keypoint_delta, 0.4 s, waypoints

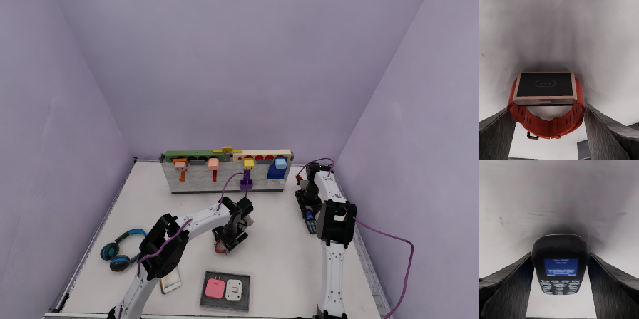R 349 866 483, 0 100 -7, 99 1 13, 50. L -42 867 335, 0 100 0, 66 0 -75, 64. Camera 880, 2 72 69, 100 -3 0

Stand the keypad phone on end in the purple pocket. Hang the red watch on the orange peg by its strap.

R500499500541501507459501496 L501499502496501506501499498
